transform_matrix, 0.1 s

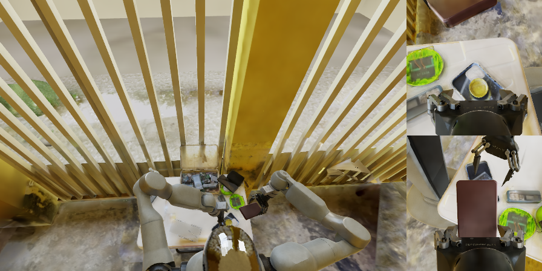R 332 -256 136, -18 40 -90, 94 35 -3, 79. L 311 -96 55, -7 -44 -90, -99 17 -1, 92. Camera -52 56 1333, 65 -4 -76, -9 -100 -3
right matrix: -0.300 0.937 -0.177 0.332 0.847 0.347 0.402 -0.256 0.438 -0.030 -0.898 0.136; gripper: 0.079
left matrix: -0.157 -0.985 -0.071 0.311 -0.883 0.172 -0.436 -0.096 0.442 -0.005 -0.897 0.055; gripper: 0.092

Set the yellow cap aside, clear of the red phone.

right matrix: -0.310 0.935 -0.170 0.334 0.849 0.353 0.392 -0.258 0.427 -0.022 -0.904 0.135; gripper: 0.039
left matrix: -0.172 -0.982 -0.083 0.306 -0.886 0.191 -0.422 -0.099 0.430 0.001 -0.903 0.049; gripper: 0.093
